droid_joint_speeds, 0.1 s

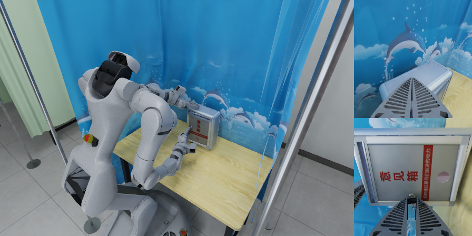R joints -74 8 -9 -84 72 -10 29, 503 22 141, 92 39 0, 0 0 -100, 20. L joints 51 10 15 -135 0 66 -20, 580 11 301, 76 -48 -45, -53 -85 -1, 0. Camera -448 -683 1050, 63 54 -56, 65 -76 0

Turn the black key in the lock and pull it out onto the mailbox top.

[-0.05, -0.01, -0.10, -0.22, -0.37, 0.25, -0.31, 1.00, 0.00, 0.00, 0.00, 0.00, 0.00, 0.00, 0.01, 1.00]
